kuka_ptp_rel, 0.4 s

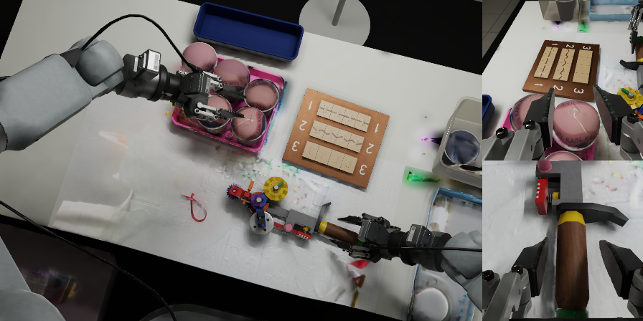R joints -28 43 -60 67 29 18 -31, 330 -125 29, 7 71 -70, 99 -10 0, 49. L joints 7 -42 66 -63 -53 -21 47, 494 138 202, 15 -83 -54, -98 -17 -1, 35. Camera 142 42 1317, 22 6 -97, 26 -97 0

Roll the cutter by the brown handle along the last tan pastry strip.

R: PTP_REL {A1 -0.32, A2 1.96, A3 -0.11, A4 -1.78, A5 -0.19, A6 0.06, A7 0.43}
R: GRIP(47.8)
L: GRIP(36.0)
